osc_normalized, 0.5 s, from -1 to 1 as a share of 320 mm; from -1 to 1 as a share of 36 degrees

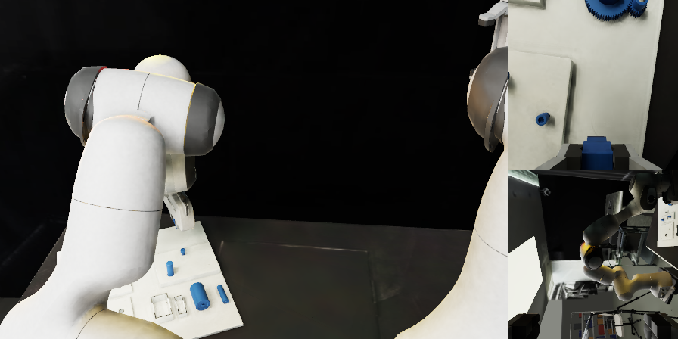R 401 -310 615, -40 91 -10, 4 -10 -99, 78. L 597 268 89, 3 -1 -100, 87 49 2, 20. Camera -387 31 880, 84 3 -54, 4 -100 0

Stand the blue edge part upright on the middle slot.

[0.000, 0.000, 0.000, 0.000, 0.000, 0.000, -1.00, -0.319, 0.277, -0.013, 0.004, 0.001, -0.138, 0.75]
